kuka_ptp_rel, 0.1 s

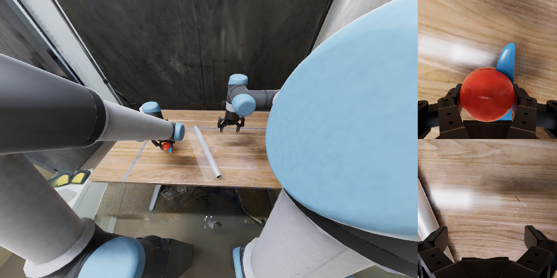R joints -177 -74 101 -117 -90 -2, 554 -83 166, 0 0 -100, 10 -100 0, 85. L joints -189 -72 118 -136 -90 -24, 517 310 55, 0 0 -100, 26 -96 0, 49. Camera 40 22 636, 69 2 -72, 3 -100 0

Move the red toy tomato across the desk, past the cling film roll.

R: PTP_REL {A1 1.17, A2 0.99, A3 -0.37, A4 -0.58, A5 0.00, A6 -1.18}
L: PTP_REL {A1 -0.06, A2 0.17, A3 0.08, A4 -0.25, A5 0.00, A6 -0.06}
L: GRIP(9.4)
